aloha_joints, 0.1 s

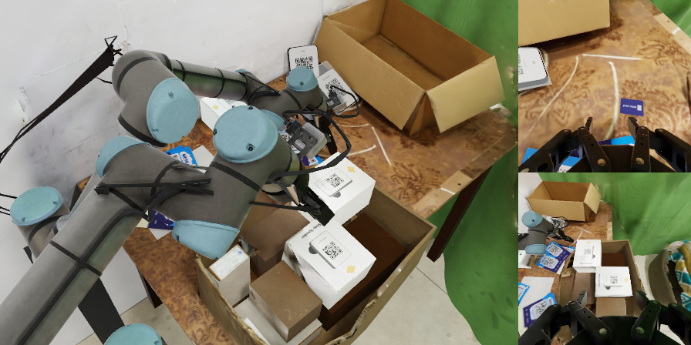R joints -71 -55 -111 -77 83 -164, 379 -269 431, 47 2 -88, 2 -100 -1, 88. L joints -91 -135 -80 -35 82 -159, 807 39 48, 35 -14 -93, -40 -92 -1, 65. Camera -18 -615 1126, 41 50 -76, 77 -63 0
[-1.582, -2.351, -1.392, -0.608, 1.433, -2.771, 0.74, -1.246, -0.951, -1.937, -1.351, 1.445, -2.868, 1.00]

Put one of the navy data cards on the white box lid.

[-1.591, -2.350, -1.372, -0.635, 1.440, -2.763, 0.74, -1.246, -0.951, -1.937, -1.351, 1.445, -2.868, 1.00]
